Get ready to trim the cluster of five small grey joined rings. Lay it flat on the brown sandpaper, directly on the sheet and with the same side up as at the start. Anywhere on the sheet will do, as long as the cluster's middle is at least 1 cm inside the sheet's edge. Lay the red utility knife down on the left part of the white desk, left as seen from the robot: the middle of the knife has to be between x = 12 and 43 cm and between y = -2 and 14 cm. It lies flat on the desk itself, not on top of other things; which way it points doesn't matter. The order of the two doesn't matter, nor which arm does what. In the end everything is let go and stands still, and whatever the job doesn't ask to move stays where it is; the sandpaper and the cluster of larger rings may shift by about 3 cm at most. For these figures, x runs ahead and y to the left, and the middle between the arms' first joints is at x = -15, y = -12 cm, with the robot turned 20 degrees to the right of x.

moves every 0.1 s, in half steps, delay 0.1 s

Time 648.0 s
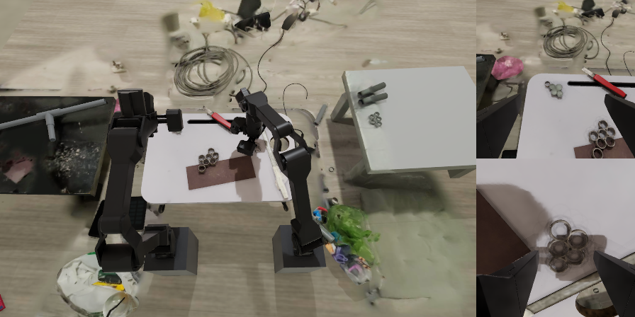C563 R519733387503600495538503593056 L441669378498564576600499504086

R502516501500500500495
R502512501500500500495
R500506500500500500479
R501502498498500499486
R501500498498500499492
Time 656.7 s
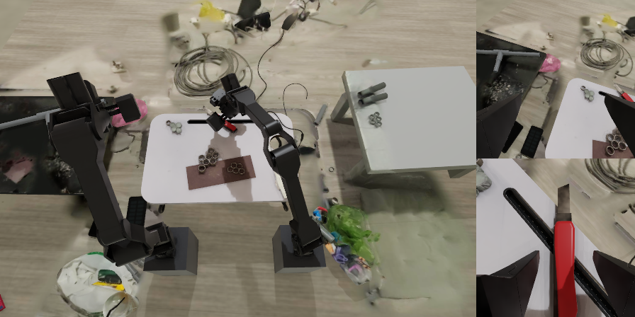C563 R484726417459585532564502577055 L416641360472565571593499537086

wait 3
R498508499500498500487
R498516499500498500487
R497526498
R497530498498498499505
R497528500
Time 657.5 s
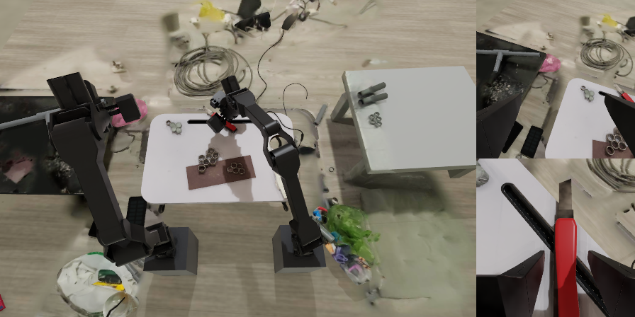C563 R484730417458585532563502577042 L416641360472565571593499537086

R500528500
R500522500
R501514498
R501506498500500500474
R500502500500500500474
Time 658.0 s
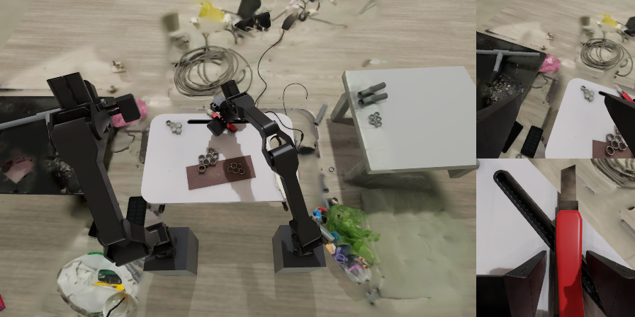C563 R484735417459585531563502578034 L416641360472565571593499537086

R500502500500500500486
R500502500500500500493
R501502498500500500493
R500500500500500500493
R500478500
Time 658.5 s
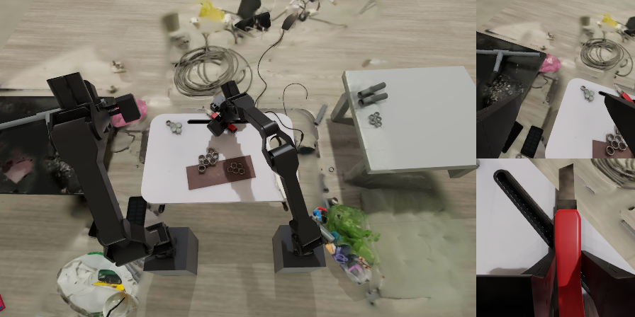C563 R484735417458585531563502578022 L416641360472565571593499537086

R500454500
R487426483
R473406466
R477438474
R490478490
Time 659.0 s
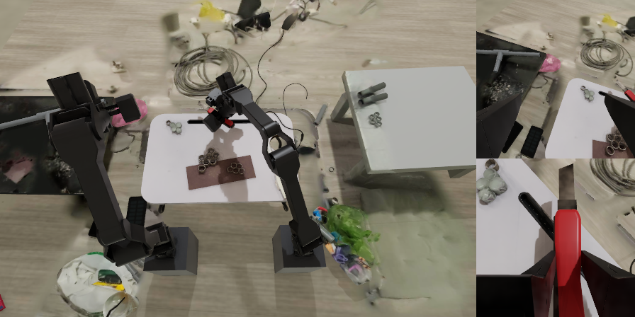C563 R480718412458585531562502578022 L416641360472565571593499537086

R503504502
hold
hold
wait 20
R493502493
R469506475497504498490
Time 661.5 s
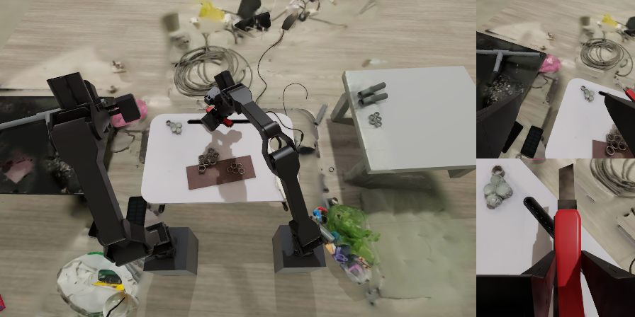C563 R481719413459585531563502578022 L416641360472565571593499537086

R437510450495510496490
R412514427494514495490
R400518406494518495490
R393514386496522495490
R396514374501524496490
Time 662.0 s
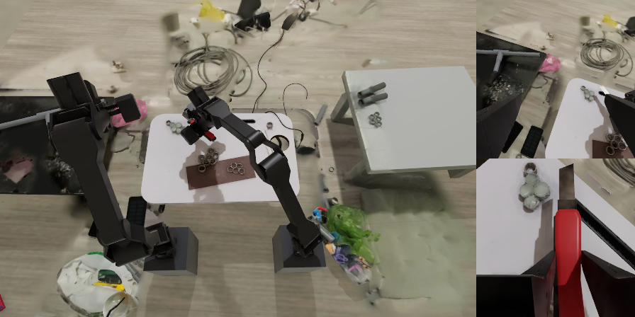C563 R462722396466588532570501571022 L416641360472565571593499537086

R404512367503522500490
R418508367504522501490
R434504376505520504490
R448500391506516505490
R465500418506512505490
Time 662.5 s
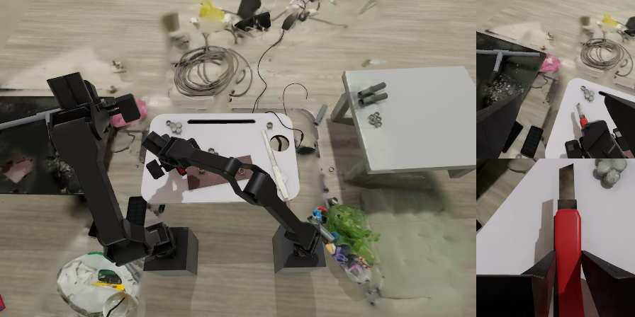C563 R441724364473587542582497557022 L416641360472565571593499537086

R481500452505508504490
R493500483
hold
hold
hold
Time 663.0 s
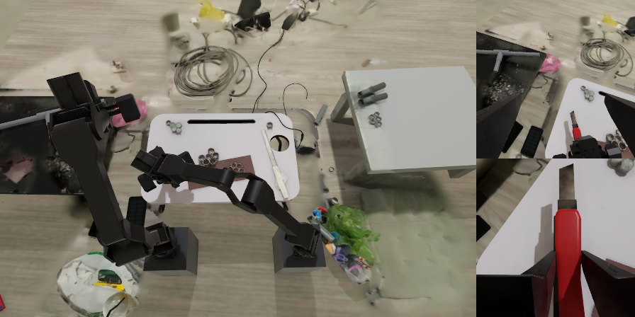C563 R438724355474585546585497553022 L416641360472565571593499537086

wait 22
R501508498
R500518500
R501526498
R500526500
R500528500
R500528500
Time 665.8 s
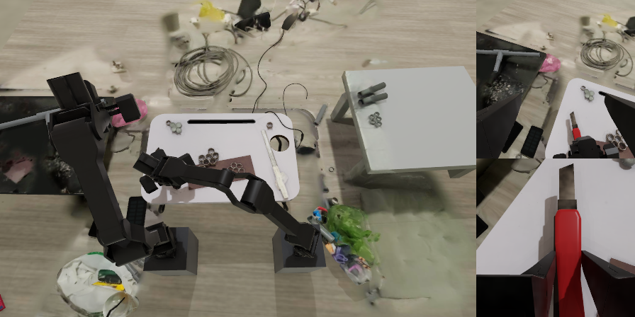C563 R438728355474585546585497553022 L416641360472565571593499537086

R500528500
R500526500
R500518500
R500512500
R500506500500500500525
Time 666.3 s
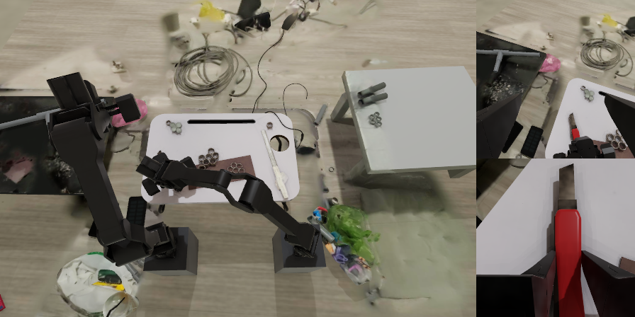C563 R438734355474585546585497553022 L416641360472565571593499537086

R500504500500500500525
R503502500500500500519
R503500500
R500480500
R498460499
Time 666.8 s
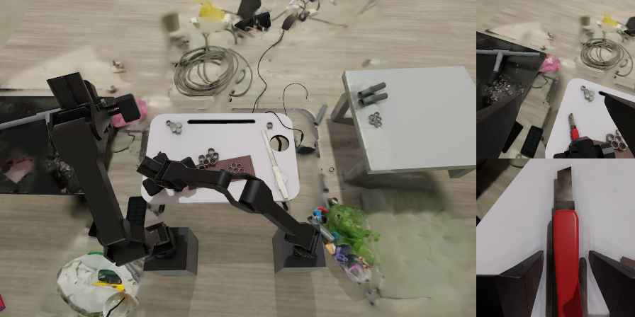C563 R438734355473584546585497553046 L416641360472565571593499537086

R512432494
R524416488
R545416476
R558422468
R541458478
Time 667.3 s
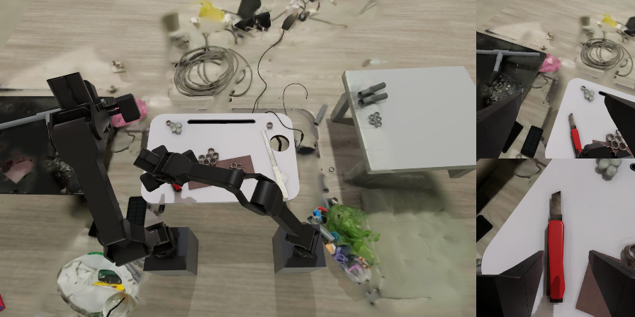C563 R445713352473584547584497554046 L416641360472565571593499537086

R515488493
hold
hold
hold
hold
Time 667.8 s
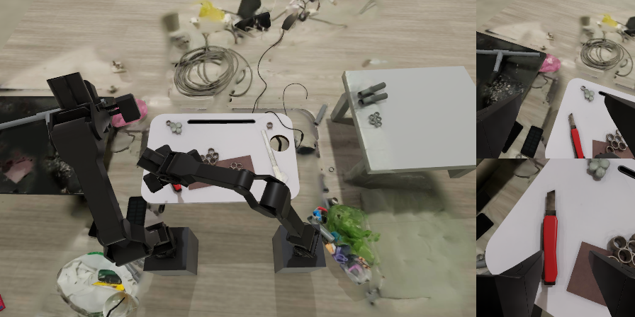C563 R447712351473584547584497554046 L416641360472565571593499537086

hold
hold
hold
hold
hold
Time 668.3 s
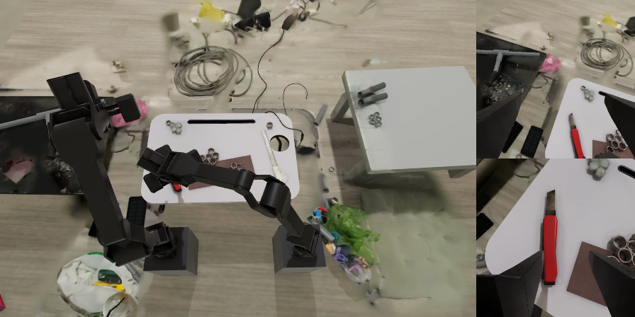C563 R447712351473584547584497554046 L416641360472565571593499537086

hold
hold
hold
hold
hold
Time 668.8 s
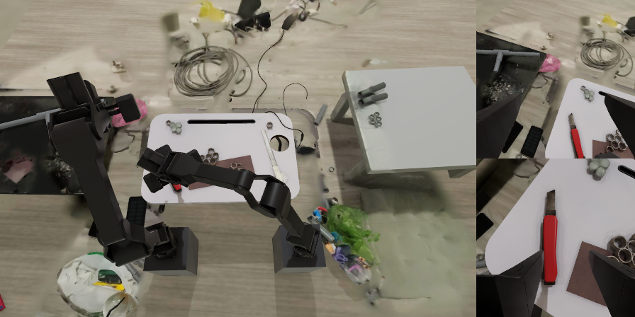C563 R447712351473584547584497554046 L416641360472565571593499537086

done
